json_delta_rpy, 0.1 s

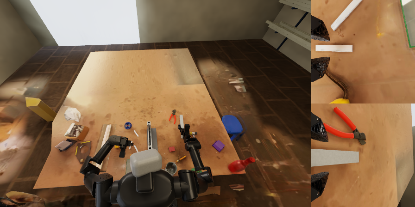R 611 -396 75, 88 -10 -46, -11 -99 0, 57. L 435 202 26, 26 -6 -96, 20 98 -1, 29. Camera -49 -51 1307, 63 -3 -78, -6 -100 -1

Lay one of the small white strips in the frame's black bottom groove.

{"right": {"position": {"x": -2.3, "y": 0.9, "z": 6.3}, "rotation": {"roll": 0.1, "pitch": 0.2, "yaw": 0.0}, "grip": 0.63}, "left": {"position": {"x": 1.0, "y": -0.1, "z": -3.6}, "grip": 0.28}}
